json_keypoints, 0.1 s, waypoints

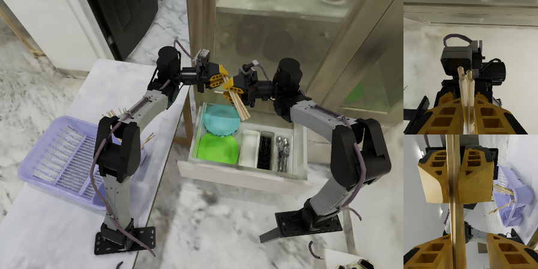R 376 -66 272, 10 99 -1, -5 -1 -100, 29. L 431 -63 279, -8 -100 -1, 4 -1 100, 7. Camera -87 43 860, 47 -2 -88, -9 -100 -2
{"right": {"points": [364.1, -185.3, 273.5, 377.6, -65.7, 296.2, 375.3, -66.2, 247.2]}, "left": {"points": [440.9, 56.6, 280.0, 431.9, -63.1, 292.5, 430.9, -62.9, 265.7]}}

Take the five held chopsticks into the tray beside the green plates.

{"right": {"points": [369.2, -184.8, 284.1, 384.4, -65.7, 307.8, 383.7, -65.8, 259.7]}, "left": {"points": [441.1, 57.0, 280.0, 432.1, -62.7, 289.1, 431.3, -62.5, 269.1]}}
